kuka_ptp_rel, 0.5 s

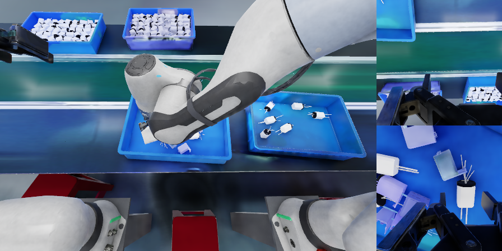R joints 22 29 35 -120 -29 141 56, 316 141 62, 1 -1 -100, -35 93 -2, 53. L joints 5 -62 6 -160 2 125 8, 344 399 387, 44 2 -90, -1 100 2, 88. Camera 35 52 655, 46 -2 -89, -1 -100 2

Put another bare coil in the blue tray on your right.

R: PTP_REL {A1 0.21, A2 -0.14, A3 -0.24, A4 -0.05, A5 0.24, A6 0.08, A7 -0.16}
R: GRIP(52.4)
L: GRIP(87.8)
